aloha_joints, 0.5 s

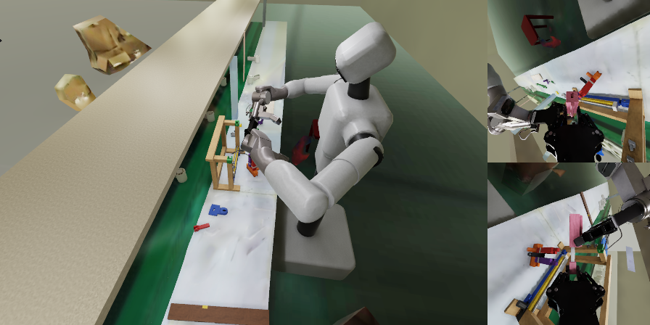R joints 44 53 -53 -104 -8 -25 49, 408 -39 182, 15 80 -58, 44 47 76, 16. L joints -95 51 105 -109 35 -40 -17, 357 9 199, 2 -69 -72, 37 68 -64, 22. Camera 303 798 906, 10 -70 -71, -99 -15 0
[-1.653, 0.887, 1.830, -1.903, 0.606, -0.703, -0.291, 0.31, 0.766, 0.929, -0.925, -1.818, -0.135, -0.443, 0.850, 0.22]

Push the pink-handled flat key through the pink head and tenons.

[-1.653, 0.887, 1.830, -1.903, 0.605, -0.704, -0.291, 0.00, 0.800, 0.909, -0.923, -1.701, -0.121, -0.529, 0.866, 0.00]
